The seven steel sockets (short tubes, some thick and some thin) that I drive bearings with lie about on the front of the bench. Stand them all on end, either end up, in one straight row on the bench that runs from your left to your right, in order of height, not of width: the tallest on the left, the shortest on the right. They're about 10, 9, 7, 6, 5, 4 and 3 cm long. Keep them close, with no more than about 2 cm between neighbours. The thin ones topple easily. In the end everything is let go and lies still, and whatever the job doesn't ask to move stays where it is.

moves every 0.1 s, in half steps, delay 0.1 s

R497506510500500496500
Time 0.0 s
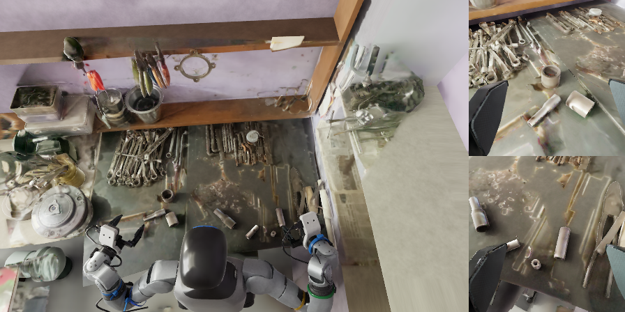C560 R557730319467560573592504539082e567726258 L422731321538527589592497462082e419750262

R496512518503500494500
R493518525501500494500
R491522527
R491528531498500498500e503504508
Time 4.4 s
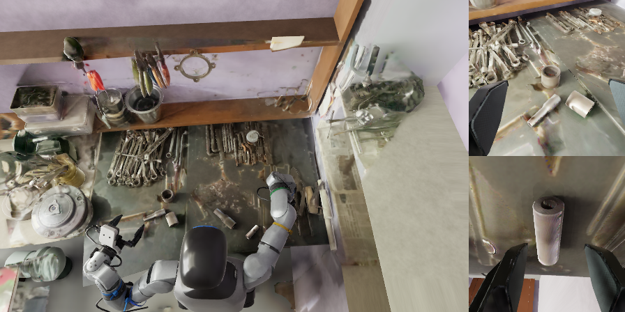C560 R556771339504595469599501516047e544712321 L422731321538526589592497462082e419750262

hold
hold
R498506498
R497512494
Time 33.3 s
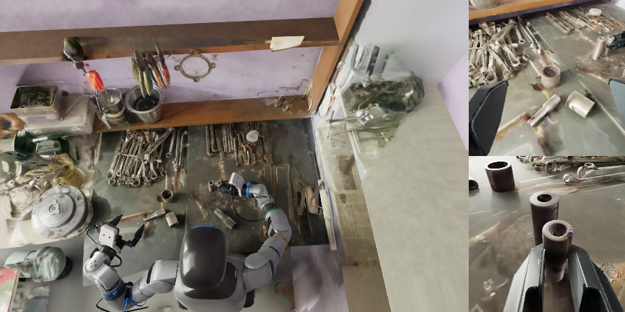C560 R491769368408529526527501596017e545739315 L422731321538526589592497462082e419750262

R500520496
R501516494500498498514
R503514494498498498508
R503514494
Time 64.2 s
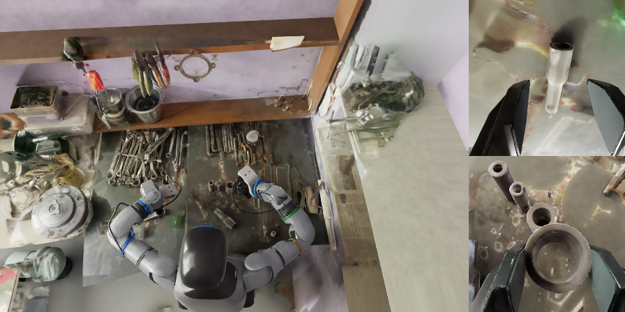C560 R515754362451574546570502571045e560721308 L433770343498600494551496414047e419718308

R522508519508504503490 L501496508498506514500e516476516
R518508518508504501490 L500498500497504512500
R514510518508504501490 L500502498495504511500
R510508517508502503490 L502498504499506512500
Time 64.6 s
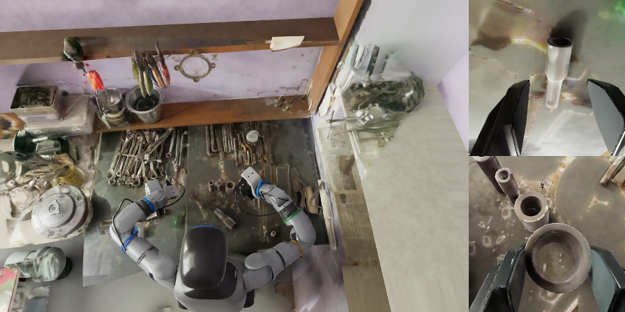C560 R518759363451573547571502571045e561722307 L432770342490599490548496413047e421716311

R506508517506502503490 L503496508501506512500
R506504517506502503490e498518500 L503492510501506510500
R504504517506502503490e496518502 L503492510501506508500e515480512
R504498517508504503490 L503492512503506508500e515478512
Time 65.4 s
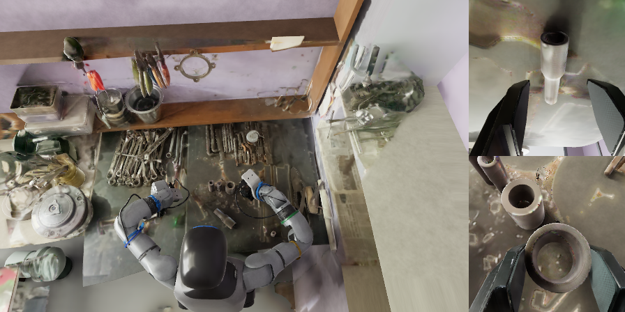C560 R518766365450573547570502571045e561727307 L432772340478596484544495410047e425714314

R502494514506502501490 L503490512504502504500
R502492514508504501490 L503490512506502503500
R501492512506502503490 L504490515506502503500
R500492514506502503490 L504492515508504503500e510484505
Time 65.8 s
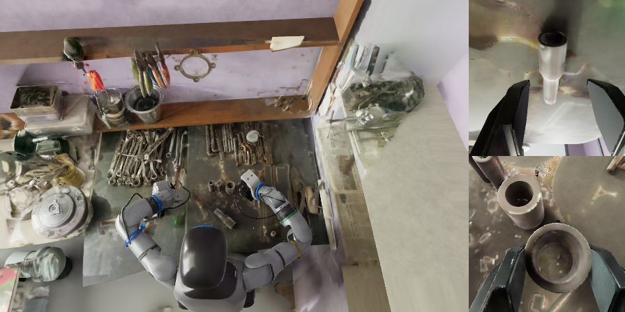C560 R517768365451573546570502571045e560728307 L432773340476596483544495410047e426714315

R500492516506502503490 L503492512506504503500e510484505
R500494514506502503490 L504498502
R500492516508502503490 L502502502
R500490516508502503490 L503500506502500502500
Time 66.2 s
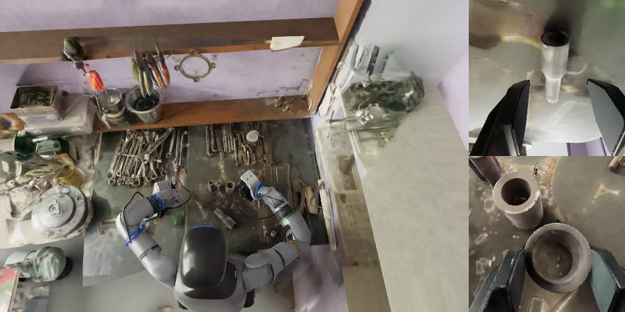C560 R517769366451574547570502571045e559729308 L432772341475596485542497410047e426712315

R500494514506504503490 L504500504
R500494514506504503490 L502500502
R500494514506504503490 L502500502502500502500
R502490514508502501490
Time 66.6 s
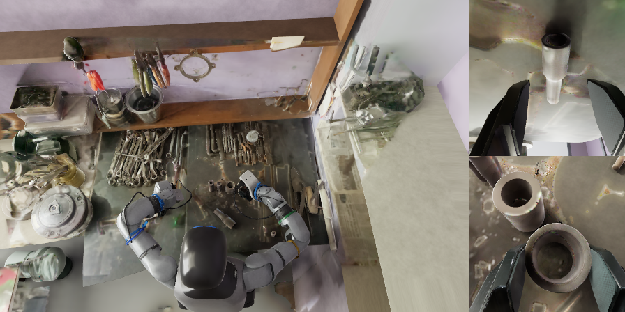C560 R516771366450573546570503571045e559730308 L432773341474595485542497410047e427712316

R505488513506502501490 L504498504
R505486513506502501490 L504498502
R505486513506504503490 L504498502
R503484512508502503490 L502498502
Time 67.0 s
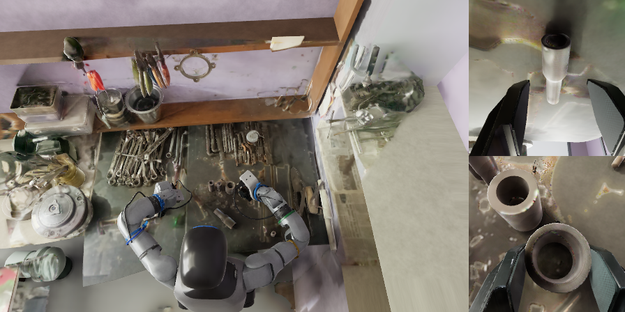C560 R516771366451573547570502571045e559730308 L432773341473595485542497409047e427713316

R501482512508502503490
R503484510506502503490
R503488506
R502494504
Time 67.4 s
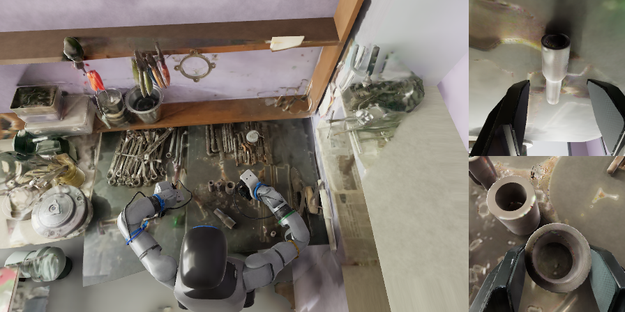C560 R516770367450572548571501571045e559730308 L432773341473595485542498409047e427713316

R500496502
hold
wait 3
R500508500 L498510500
R500516502 L496520500
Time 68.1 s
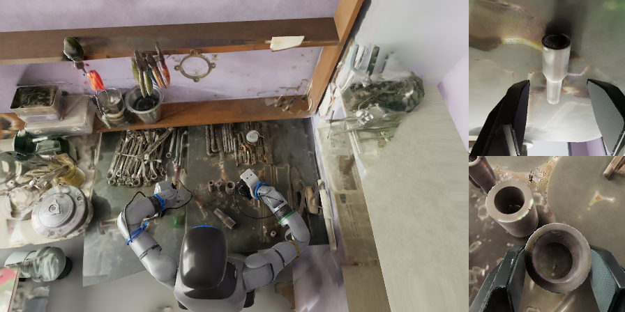C560 R517769368450571549571501570045e559730308 L432773341473595485542498409047e427713316

R500518502 L494530499
R502520500 L492530499
R500520498 L494526499500500500489
R500518498 L496522500500500500489
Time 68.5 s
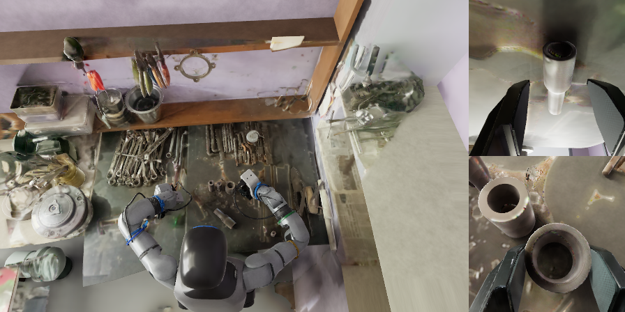C560 R517771369450571550571501570045e559731308 L431777341473595485542498409044e427716316

R500516498 L498518500500500500495
R500516496 L498514500
R498514496498500498514 L498508500500500498470
R498512496498500498509 L500506498498500498470
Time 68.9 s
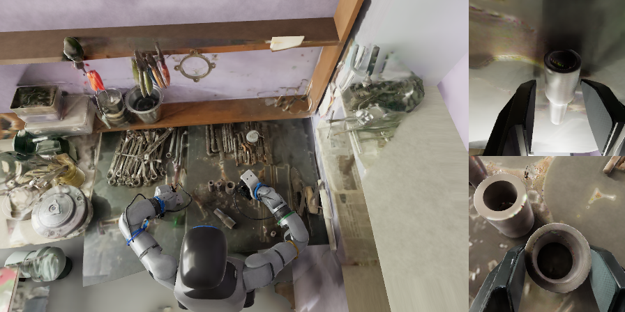C560 R517772369450570551571500570047e558732308 L430780341472595486542498409029e426717316

R501514492496500498505 L500504498498498500484
R501514492 L498504498500498500491
R501514492 L498504498500500500491
R503512494 L498504498500500500491
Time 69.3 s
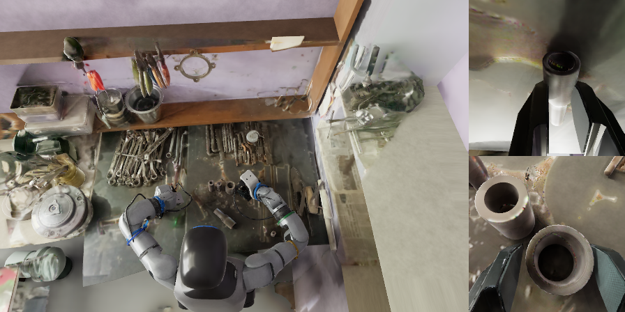C560 R516772369450570551571500570054e558732308 L430780341473595485542498409016e426717316

R503510494 L498504498
R502506496 L498502498
R502502496 L498502498
R500496498 L498504498
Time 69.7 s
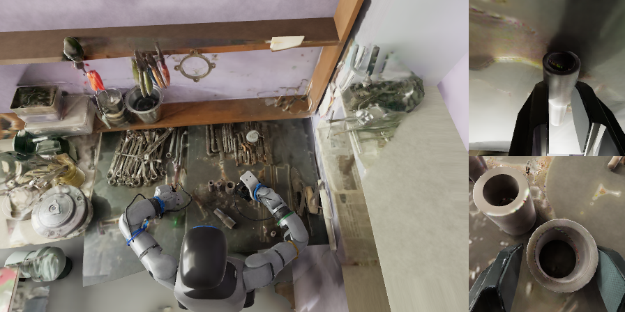C560 R516774368450571550571501570054e558732308 L430780341473595486542498409016e426717316

R502494496 L498492498
R504492498 L500480498
R504488498 L504472502
R502488498 L507468507
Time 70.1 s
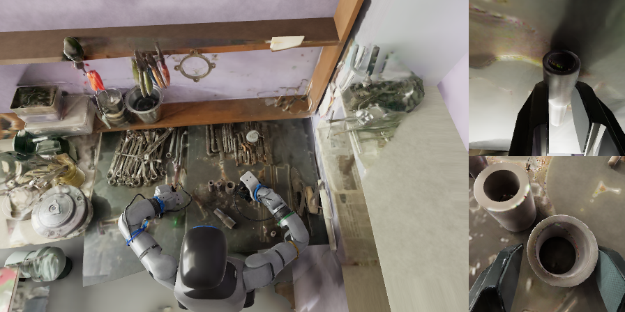C560 R517774368451572549571500570054e559732308 L430779341473595486541498409016e426717316

R502486500 L511472511
R502488500 L515474514
R502488500 L516474516
R502488500 L516474518
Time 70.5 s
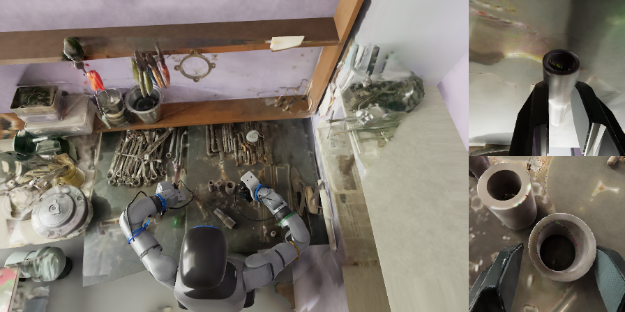C560 R517773367451572549571500571054e559731307 L434775342474595485541497409016e428714317

R502488500 L516476518502498500490
R504488500 L518478518504498496490
R504486498 L520478520507498491490
R502486498 L524478521510498483490
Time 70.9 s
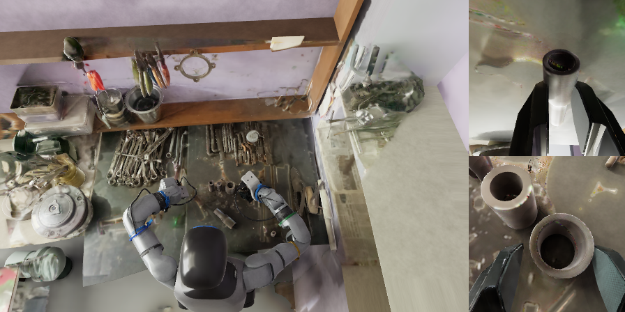C560 R518771367451572549571500570054e560731307 L437772345475596486541497409016e431713319

R502488498 L530476523512498479490
R502488498 L530476523513498477490
R504488500 L532478522513498475490
R502488500 L530478521513498475490
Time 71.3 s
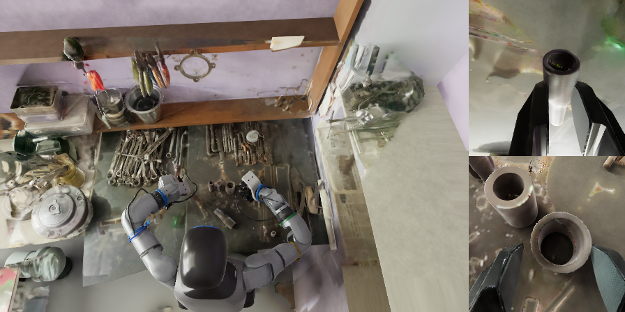C560 R518770366451572549571500571054e560730306 L441770347486599490541497409016e430712318

R502488500 L530480521513498475490
R502488498 L532480522515500473490
R502488498 L532480522515498473490
R504486500 L534478522515500471490
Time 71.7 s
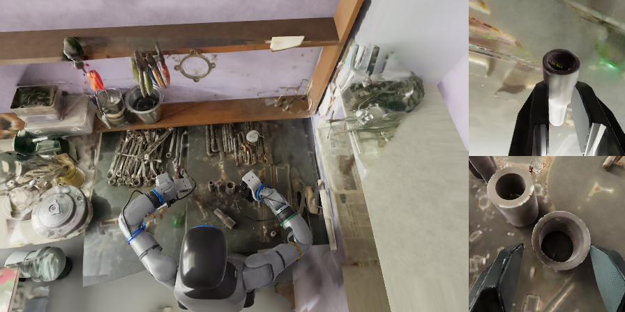C560 R519769366451572549571500571054e561729306 L445768350501600497542497409016e427713316

R504488500 L536478522515500471490
R504488498 L532478522515498469490
R502486498 L534476522515498469490
R502488498 L534476522515498469490
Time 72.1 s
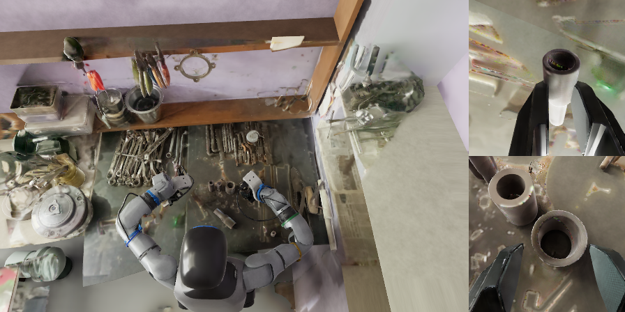C560 R519768365451572549571500570054e561729306 L450766353516599505543497410016e425714315

R502488498 L536474522518500468490
R502488500 L536474522518498466490
R502488498500500502505 L536474522520500466490
R504488498500500502505 L538472522520500466490
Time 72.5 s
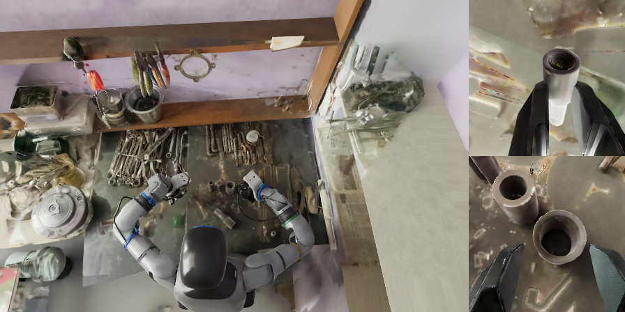C560 R520767365451572549571500570055e562728305 L455764356533593513544497410016e422717312

R504486500502500502506 L538470522520500464490
R502486500 L540470522520500462490
R502486500502500502506 L540470522522500462490
R502486500 L540470522522500462490
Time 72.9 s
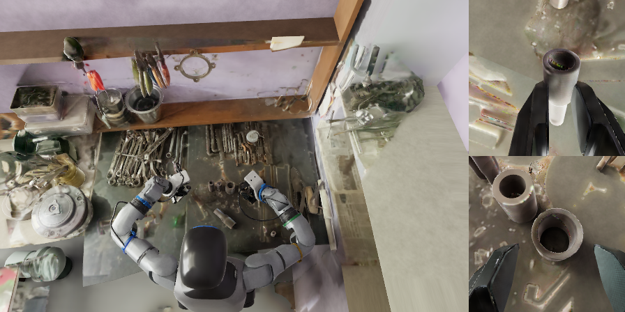C560 R521766364451572549571500570063e562727305 L460763359550584522545496411016e420720310

R502488500500500502506 L540468522524500462490
R502486500 L540468520524500462490
R502486502 L529470515519500472490
R502486502 L527470515517500474490
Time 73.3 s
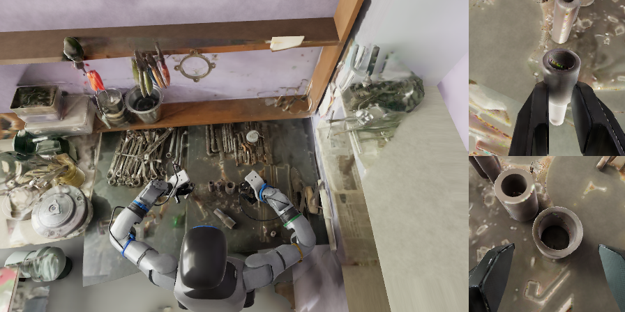C560 R521766364451572549571500571069e562727304 L465762362565570531546497411016e418725308

R500486504 L527472515517500472490
R502486504 L525476515517500472490
R502486504 L527476515519500472490
R502486504 L527474515519500474490
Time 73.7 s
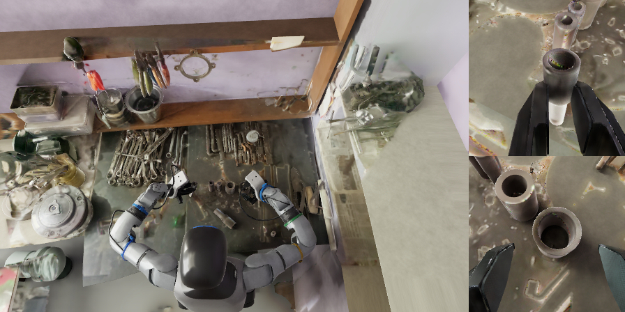C560 R521765364451572548571501571070e563726304 L468762364573558537547497412016e417728306

R502486504 L525476513517500474490
R502486504 L521476512515500477490
R502486504 L519476512514500479490
R502486504 L519478512514502479490
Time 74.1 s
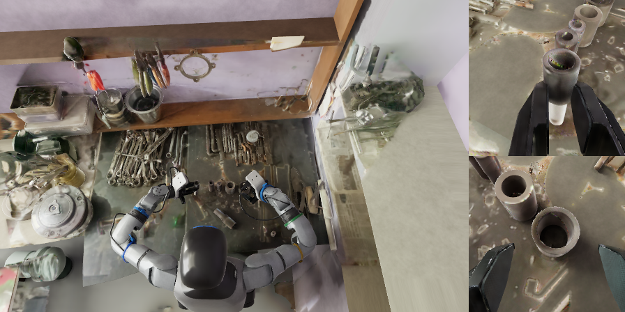C560 R522765364451572549571501571070e563726304 L471762365578547541548497412016e417731305

R502488504 L517480512514502481490
R502488504 L515480510514500483490
R502488504 L513480509514500485490
R502488504 L513480509512500485490
